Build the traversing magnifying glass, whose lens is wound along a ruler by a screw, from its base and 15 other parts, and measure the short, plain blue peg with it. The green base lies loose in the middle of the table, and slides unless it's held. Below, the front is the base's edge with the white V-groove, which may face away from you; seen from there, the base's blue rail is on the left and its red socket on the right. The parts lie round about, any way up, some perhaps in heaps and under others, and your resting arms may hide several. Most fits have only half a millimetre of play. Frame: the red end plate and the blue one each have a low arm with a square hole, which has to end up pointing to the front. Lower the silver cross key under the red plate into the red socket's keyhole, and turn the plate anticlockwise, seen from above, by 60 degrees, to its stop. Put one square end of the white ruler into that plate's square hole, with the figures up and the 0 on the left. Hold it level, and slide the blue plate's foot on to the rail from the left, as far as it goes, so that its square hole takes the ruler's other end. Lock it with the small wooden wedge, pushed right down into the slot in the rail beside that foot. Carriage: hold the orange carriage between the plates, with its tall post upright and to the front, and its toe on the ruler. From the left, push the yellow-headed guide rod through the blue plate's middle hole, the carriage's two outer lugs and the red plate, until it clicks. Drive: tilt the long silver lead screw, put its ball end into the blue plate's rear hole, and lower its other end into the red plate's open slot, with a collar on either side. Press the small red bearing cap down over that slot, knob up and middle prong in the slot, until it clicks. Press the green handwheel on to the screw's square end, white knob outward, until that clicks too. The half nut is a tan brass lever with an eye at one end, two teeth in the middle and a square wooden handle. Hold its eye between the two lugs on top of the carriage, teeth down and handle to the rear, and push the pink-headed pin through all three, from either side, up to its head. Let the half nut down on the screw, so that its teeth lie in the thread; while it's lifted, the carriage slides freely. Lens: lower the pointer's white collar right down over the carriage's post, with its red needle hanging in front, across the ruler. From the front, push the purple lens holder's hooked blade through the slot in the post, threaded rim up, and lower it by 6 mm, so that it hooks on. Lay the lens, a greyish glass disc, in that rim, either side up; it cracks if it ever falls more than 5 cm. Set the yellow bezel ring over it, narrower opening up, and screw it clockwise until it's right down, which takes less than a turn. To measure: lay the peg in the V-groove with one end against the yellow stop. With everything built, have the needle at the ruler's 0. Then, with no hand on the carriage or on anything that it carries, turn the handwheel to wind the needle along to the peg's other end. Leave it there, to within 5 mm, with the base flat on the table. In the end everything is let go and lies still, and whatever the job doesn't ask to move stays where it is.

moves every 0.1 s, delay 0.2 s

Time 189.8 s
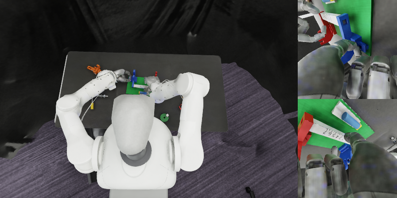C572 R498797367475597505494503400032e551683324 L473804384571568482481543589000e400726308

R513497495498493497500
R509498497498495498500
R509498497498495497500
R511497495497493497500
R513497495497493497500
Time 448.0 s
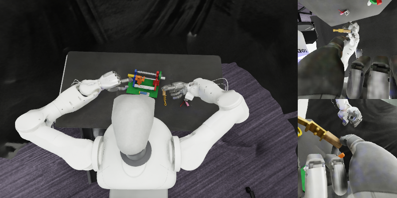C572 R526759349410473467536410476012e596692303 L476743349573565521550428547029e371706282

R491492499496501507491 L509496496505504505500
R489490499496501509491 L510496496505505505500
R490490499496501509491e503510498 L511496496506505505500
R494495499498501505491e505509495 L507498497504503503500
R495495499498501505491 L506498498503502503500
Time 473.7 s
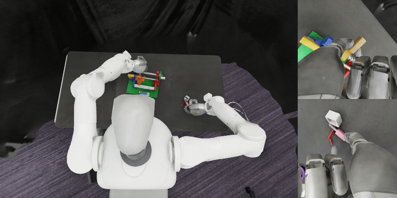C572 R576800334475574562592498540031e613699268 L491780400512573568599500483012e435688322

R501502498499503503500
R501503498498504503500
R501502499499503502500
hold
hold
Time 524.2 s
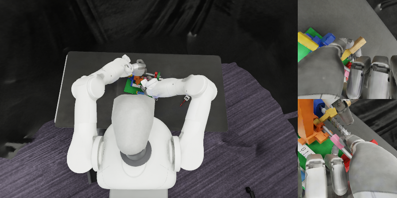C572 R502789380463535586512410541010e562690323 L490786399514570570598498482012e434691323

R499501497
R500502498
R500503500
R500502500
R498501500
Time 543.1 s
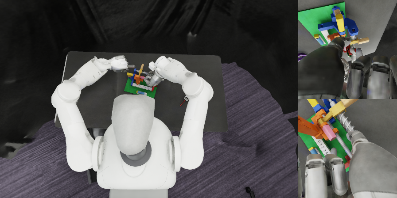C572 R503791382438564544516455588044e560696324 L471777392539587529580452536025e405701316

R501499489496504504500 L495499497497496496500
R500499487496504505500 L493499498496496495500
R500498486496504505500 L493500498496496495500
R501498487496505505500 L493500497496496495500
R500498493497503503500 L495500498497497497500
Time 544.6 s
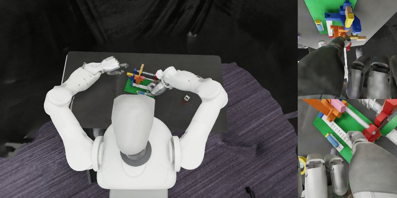C572 R506790364435560547541476588044e577695317 L463775389554581523558445560025e395705310

R508500492498509503500 L490500496495494493500
R511500495499511503500e522506486 L491499496495494493500
R513500496499511503500e522507485 L491499497494494493500
R511501497499509502500 L492499497495496495500
R510501498500509501500 L492499497496496495500
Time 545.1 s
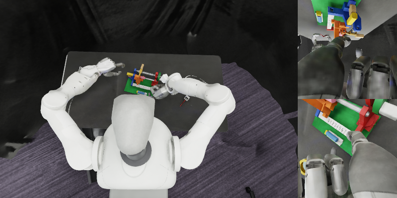C572 R511791359440558555557483580044e586696312 L459774388562576521544445571025e390708306

R512501498500510501500 L492499497495494493500
R513501499500511502500 L491500496495494493500
R511501499500509502500e515507486 L492499497495495495500
R511501498500509501500e515508485 L492499497495495495500
R513501498499510501500 L491499497495495493500e491509488
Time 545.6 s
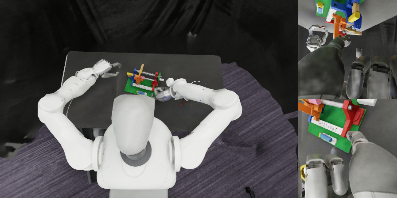C572 R517791357449557565571485569044e593697305 L454773386568570521530447579025e386710302

R514501498499511502500 L490499496495494493500e491511487
R511501499500509501500 L492499496496495494500
R511502499500509501500 L492499497495495494500
R513502498500511502500e513509483 L492499497494495494500
R514502498500511502500e514510481 L490499497495494493500
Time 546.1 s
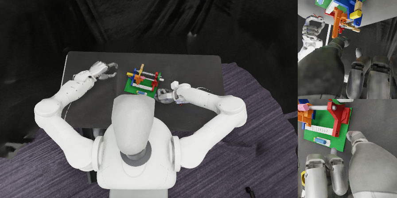C572 R524792356460557572582486556044e599699298 L450772385574564522516452586025e382712297

R512501498500509501500 L492499497496495494500
R511501498500509501500 L492500497495495494500
R512501499499511501500 L491499497494495494500
R514502498499511501500 L491499496495495494500e493507487
R512502498500509501500 L492499497496495494500e494508488
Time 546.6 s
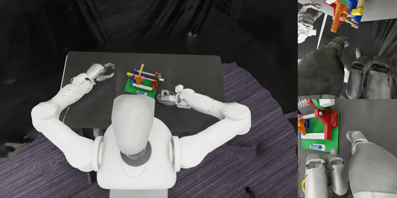C572 R531793354473556578591488540044e605702291 L446770384579557523502460591025e379713293

R511501499500509502500 L491500497495495494500
R513501498500510502500 L491499497495494493500
R514502497500511501500 L491499496495494493500
R512502498500510501500 L492499497495495495500
R512502498499510501500 L492499497495495494500
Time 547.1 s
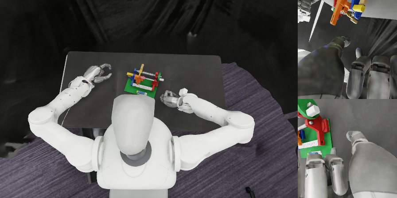C572 R537794352487556582597490522044e609707281 L441769383583549526489469594025e376715288

R513502498499510501500 L492499496495495493500
R514503497499510502500 L491499496495495493500
R512502498500509502500 L492499497495495494500
R512503497500510501500 L492499497495495495500e496505488
R512502498500511501500 L492499497495495494500e496505488
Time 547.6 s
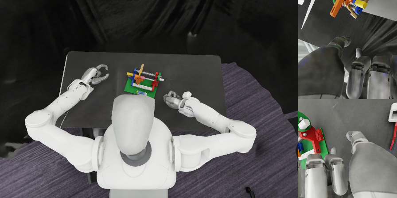C572 R544795351500556583600493505044e611712271 L437768381586542530476480595025e374715284

R513503497499511501500 L491500496494494493500
R511502497499509501500 L492499497495495494500
R511502497499509502500 L492499497496495494500
R513502498500510502500 L492499496495495493500
R513503497500511501500 L491499496494495493500
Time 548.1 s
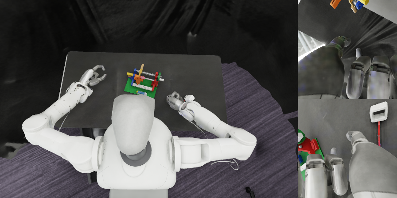C572 R551796350515557581599494486044e611716263 L433767380587535535466492594025e372716279

R511502498500509501500 L492499497495495495500
R511502497499509502500 L492499497496495495500
R512502498500510502500 L491499497495495493500
R512503497500510501500 L491499497495495493500
R511501498500510501500e495511485 L493499497495495494500
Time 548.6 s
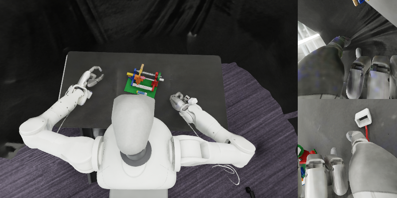C572 R557797348528557577595496469044e610721255 L428766379587529540457505590025e370715276

R510501498500509501500e495512484 L493499497496495495500
R509502498500508501500 L493499497497496496500
R508502499500507501500 L494499497496497496500
R507501499500506502500 L495500498496497496500
R507500499500506501500e491515482 L496500499497497496500
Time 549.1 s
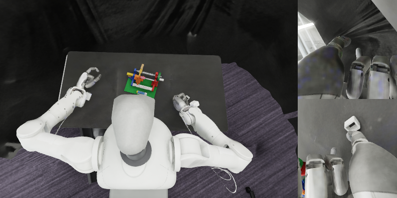C572 R563798346539558572589497454044e608725249 L424765378586524546450517585025e369714272

R507500499500505501500e489518481 L496500498498497497500
R504501499500504501500 L497500498498498498500
R504501499500504501500 L497500499498498498500
R504501500500504501500e489514487 L497499499498498497500
R504500500500504501500e486518483 L497500499498498498500
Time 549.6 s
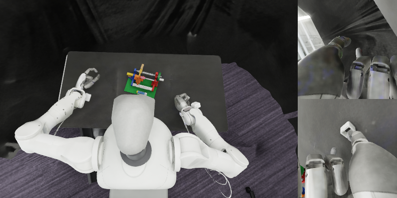C572 R566799346544558568584498447044e604730243 L422765377585521549447524581025e368713271

R504501499500504501500 L497500499499499498500
R503500499 L497500499499499498500
R503500500500503500500e487513488 L498500498499499498500
R503500500500503501500e482518485 L498500498498499498500
R502501499500503502500 L498500499498499499500
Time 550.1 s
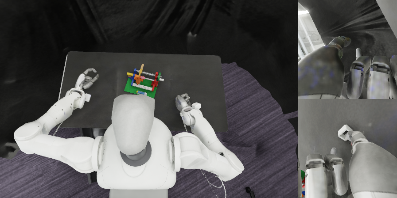C572 R568799345548559565581498442044e600735238 L421764377584519551446528579025e368712269

R503500500500503501500 L498500500499498499500
R504500500500503500500e486512491 L498499499499498498500e500503495
R503500500e483514488 L498499499e500503495
R502501499500503501500 L498501498499499499500
R503501499500503501500 L498501499499499498500
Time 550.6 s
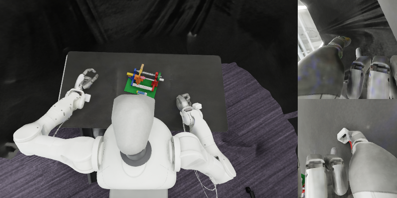C572 R569799345550559563579499438044e593741233 L420764377583517553445532577025e367713268

R504500500500503501500 L498500499498499498500
R503500500e489508494
Re489508495
hold
hold
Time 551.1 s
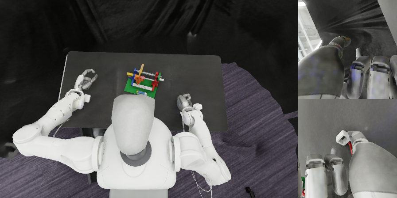C572 R571799345552560561576499435044e589744231 L419764376583517554444535575025e367712267

hold
R501502502
R502505503
R502505504
R502504503500501500500e492507500
R502504503e491508499
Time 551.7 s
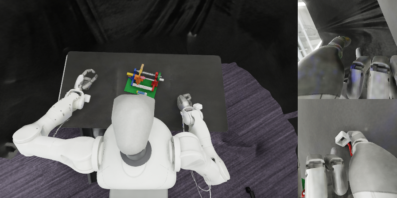C572 R571801345552560561576499435044e588746231 L419764376583517553444535575025e367712267

R501504503
R501503502
R501503502
R501503502
R501502502
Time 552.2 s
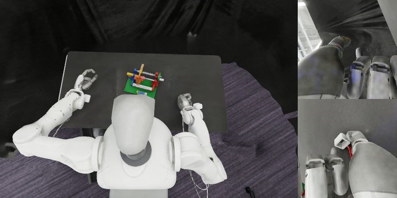C572 R572803347553560560576499435044e585748231 L419764376583517553444535575025e367712267

R501502502
R501502502e494505499
R501502502e493505499
R501502502
hold
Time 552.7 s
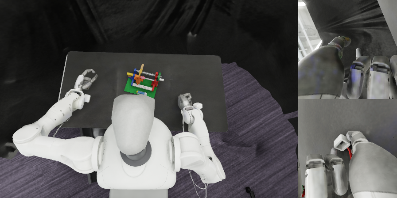C572 R573804348553560560576499435044e584749232 L419764376583517553444535575025e367712267

R500502501
R500503501
hold
R501501501
R501502502
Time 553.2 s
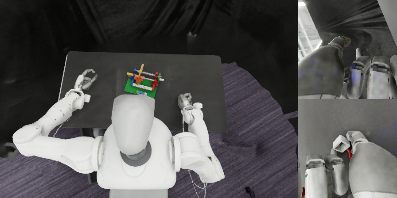C572 R573805348553560560576499435044e584750233 L419764376583517553444535575025e367712267

R500501502
hold
hold
hold
hold
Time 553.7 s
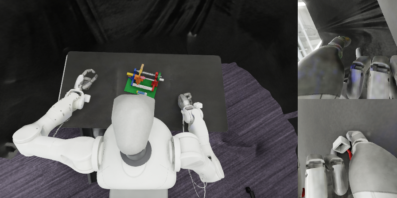C572 R574806349553560560576499435044e584750233 L419764376583517553444535575025e367712267

R500500500500500499460
R500500500500500499460
R500500500500500500476
R500500500500500500476
R500500500500500500476
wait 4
R500494500 L499500500500499500515
R500488500 L499500500500499500515
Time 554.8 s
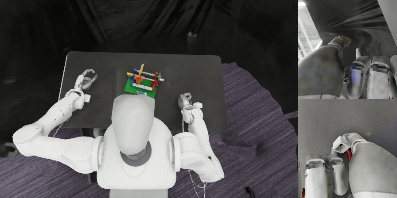C572 R574806349553560560576499435027e584750233 L419764376583517553444535575025e367712267

R501486500 L500500500500500500508
R501486500
R500492500
R504494501502499492490
R509492503503497484490
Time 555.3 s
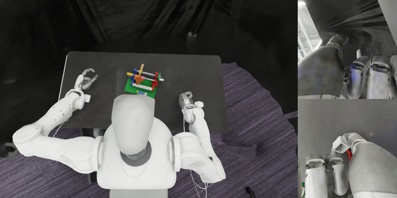C572 R574800349553559560576499435027e585749232 L419764376583517554444535575039e367712267

R510491504504496482490
R510491504504496482490
R509492503503496482490
R509492504503496482490e515489509
R510491504504496481490e515489510
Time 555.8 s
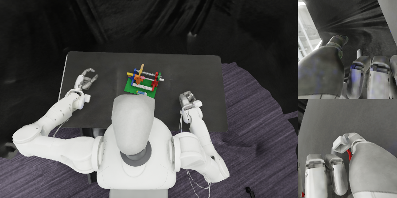C572 R579796350564539566576479439027e589746234 L419764376583517554444535575039e367712267

R510491504504496481490
R509491504503497482490
R509491504503497482490
R507490503503496482490
R505489503503496482490
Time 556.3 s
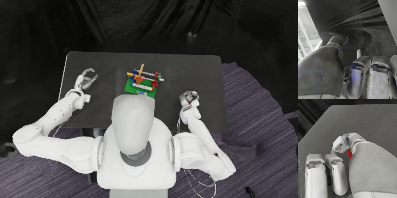C572 R584790352568511572569457442027e594742238 L419764376583517554444535575039e367712267

R502488503503497481490
R499487502503497482490
R499493501502498490490
R499493502502498490490
R498488502502497485490
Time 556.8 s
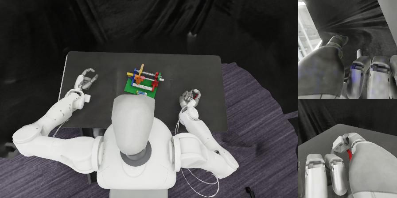C572 R586784354563486577555439444027e597740241 L419764376583517554444535575039e367712267

R498491501502498489490
R498491501502498489490
R498488502502497485490
R498492502501498489490e492508494
R498492501502498489490e489511490
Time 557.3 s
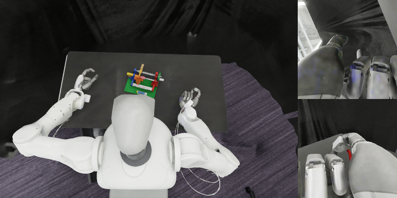C572 R585778355554470579542429444027e598739243 L419764376583517554444535575039e367712267

R498490501502498485490
R499492501501499489490
R497491501502498489490e492507493
R495489501503497485490e489510490
R497494500501498490490
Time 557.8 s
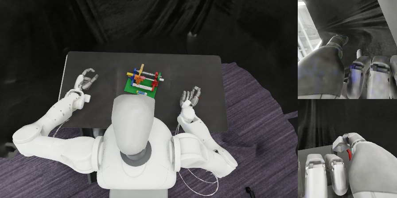C572 R584773356542457580527422443027e596741242 L419764376583517554444535575039e367712267

R495494500501498490490
R492490501503498486490e489509493
R494493500502499489490e487511491
R493495499501499490490
R490493499502498488490
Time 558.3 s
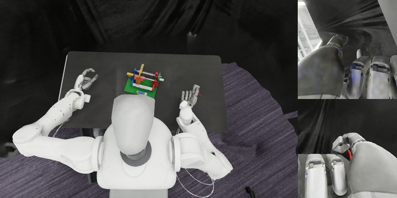C572 R580768356527446579510420441027e591745238 L419764376583517554444535575039e367712267

R490493500502498488490e490507495
R490493499502498488490e489508494
R489493499502498488490
R489494499502499488490
R490493500502499488490e491506496
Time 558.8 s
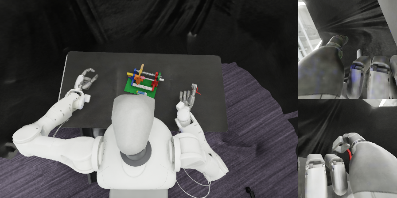C572 R575764356511439578495421439027e587748236 L419764376583517554444535575039e367712267

R490493500502498488490e491506495
R490493499502498488490
R489493499502498488490
R489493499502498487490e493504496
R490493499502498488490e488507493
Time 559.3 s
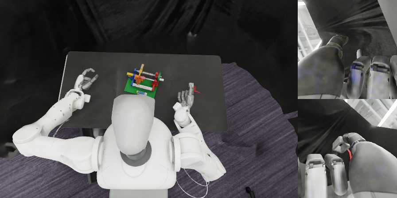C572 R569760356494436577479426436027e585750235 L419764376583517554444535575039e367712267

R489495499502499489490
R488495499503499488490
R488495498502498488490
R488497498502498488490e489506494
R487498498503498488490e483509491
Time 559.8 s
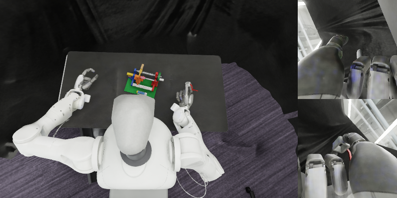C572 R562756355476437574464435433027e583751235 L419764376583517554444535575039e367712267

R487500497502499489490
R492499498501499493490
R492499498502499493490
R488499497503499490490e485507494
R486500497503499489490e481509492
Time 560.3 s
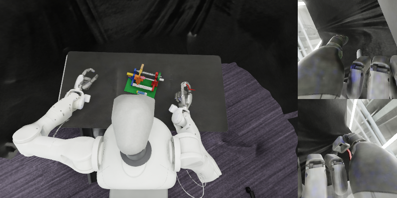C572 R556755354462440571455445430027e580753233 L419764376583517554444535575039e367712267

R491501498501499493490
R494500499501499495490 L506501498499501498500
R493500499501499494490e487505495 L511501496497502497500
R493500499501500494490e482507493 L513501496497503496500
R493500498501500495490 L513501496497503496500
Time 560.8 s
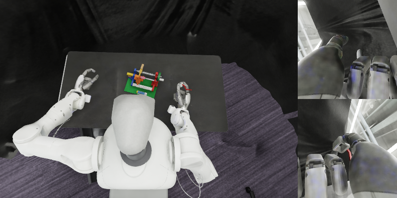C572 R550755353451445568449455427027e576755232 L420764376583516553445537575039e367713267

R493500498502499495490 L514502495497503496500
R493500498502499495490e489504496 L513502495497503496500
R495500499501499495490e485505494 L511501496497503497500
R495500499501500496490 L511501497497503497500
R494499499501500495490 L512501496497503496500
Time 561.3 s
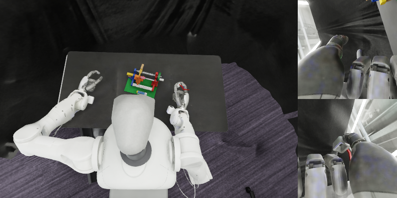C572 R546755353445449566445462425027e570757230 L427765373587513547452545576039e367713268

R493500499501499494490 L514501496497503496500
R493500498501499494490e491503497 L514501496497502497500
R493499498501499495490e488504496 L513501495497503496500
R493500499501499495490 L513502495497503496500
R494500499501500495490 L511501497497502497500
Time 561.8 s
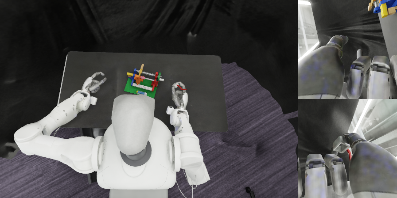C572 R542755352439454564443469424027e568757229 L434765371590510542459552575039e367714268

R495500499502500495490 L511501497497502497500
R494500498502499495490e493502498 L512501496497503496500
R493500498501499495490e491502497 L514501495497503496500
R493500499501499495490 L514501495497503496500
R494500499501499495490 L513501496497503497500
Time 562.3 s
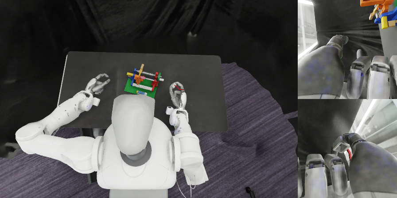C572 R539755351434459563441477423027e566758229 L440765368593507537466558574039e368715270

R494500499501500495490 L512502496497503497500
R494500498501500495490 L511501496498502497500
R497500499501499497490e492502498 L506501498
R498501499501499498490e490503498 L505501498498501498500
R497502499501500497490 L507501498498502497500
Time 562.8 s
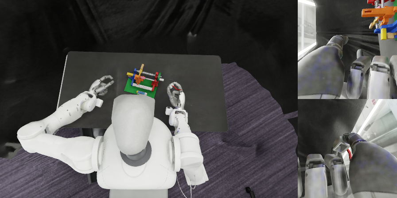C572 R535755351430464561440483422027e566758229 L446766366594504533473563572039e369716271

R496501499501500497490 L508500497498502498500
R496501499501500497490 L507500498498502498500
R497501499 L506501498
R498501499501499498490 L506501498499501498500
R498500499501499497490 L506500498
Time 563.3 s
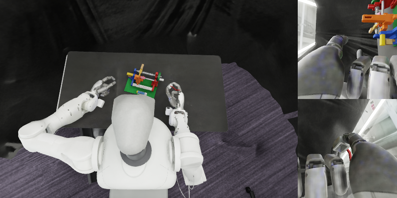C572 R534756350428466560440488421027e563759228 L450766365595501530477567571039e369716272

R497500500e492502498 L505500499499501499500
R497501500500500498490e490502498 L504500499499501499500
L504500499499501498500
R499500499 L504500499
R499500499501500499490 L503500499499501499500
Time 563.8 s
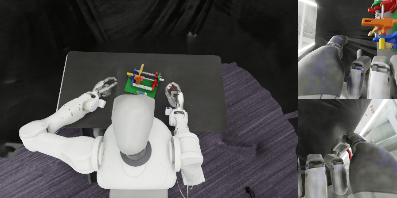C572 R532756350426469559440491420027e562759228 L452767364596500528480568570039e369717273

R498500500 L503500499
R498500500500500498490 L503500499
R499501499 L503501499499501499500
R499501499500500499490e494501499 L503501499
R498500500501500499490e493502499 L503500499
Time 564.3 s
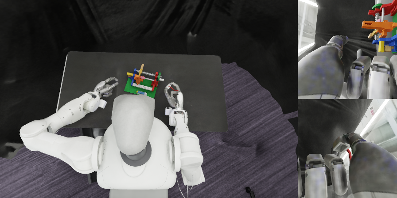C572 R531756350425470559440492420027e562759228 L454767363596498527482570569039e370717273

R498500500501500499490 L503500499499500499500
R499500500500499498490 L503501499
R499501499 L503501499499501499500
L502500499
hold
